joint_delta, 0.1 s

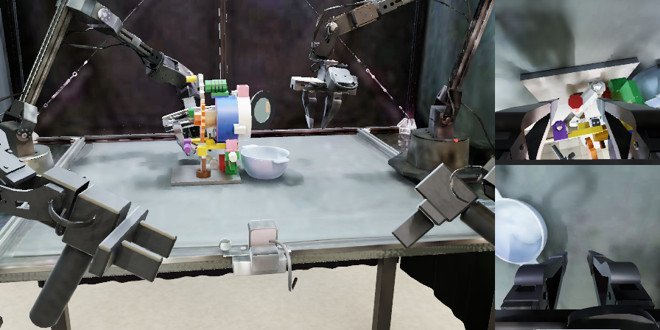R joints -14 -14 37 3 61 -108, 61 -192 129, -1 11 -99, 5 -99 -11, 23. L joints 38 31 4 -40 83 -33, 123 90 52, -70 -13 -70, 0 -98 19, 44. Camera -1022 106 369, 95 -11 -30, -12 -99 0

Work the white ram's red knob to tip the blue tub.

R494492498500506496501 L498501503499501502500
